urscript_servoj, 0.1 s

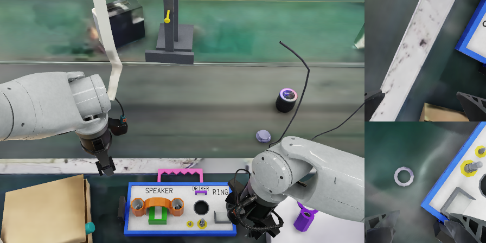R joints -4 -23 -4 -131 12 25 77, 256 -143 79, -12 19 -97, 82 57 0, 53. L joints 134 64 -111 -99 -86 40 -35, 417 208 94, 0 0 -100, -91 -42 0, 75. Camera 0 11 855, 58 -1 -81, 0 -100 1
servoj([-0.0727, -0.4063, -0.0636, -2.2877, 0.2010, 0.4448, 1.3354]) # right
rq_move(83) # right
servoj([2.3330, 1.1094, -1.9448, -1.7248, -1.5036, 0.6941, -0.6050]) # left
rq_move(11) # left

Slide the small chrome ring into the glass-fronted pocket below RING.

servoj([-0.0798, -0.4572, -0.0959, -2.3285, 0.1516, 0.2586, 1.3785]) # right
rq_move(85) # right
servoj([2.4667, 1.1507, -1.9475, -1.4359, -1.5790, 0.7586, -0.6682]) # left
